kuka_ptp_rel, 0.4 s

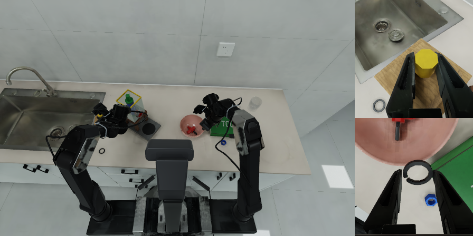R joints 22 117 -100 52 1 -27, 385 -177 118, 16 16 -97, 74 -67 1, 32. L joints -20 98 -57 -1 63 -45, 388 359 210, 56 73 -39, 79 -62 -1, 22. Camera -95 -14 981, 52 -1 -85, 0 -100 1

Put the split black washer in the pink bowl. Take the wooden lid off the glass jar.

R: PTP_REL {A1 3.20, A2 4.75, A3 -7.95, A4 2.01, A5 0.33, A6 -0.42}
R: GRIP(0.0)
L: PTP_REL {A1 2.39, A2 7.00, A3 4.76, A4 -10.33, A5 1.44, A6 -2.08}
L: GRIP(0.0)
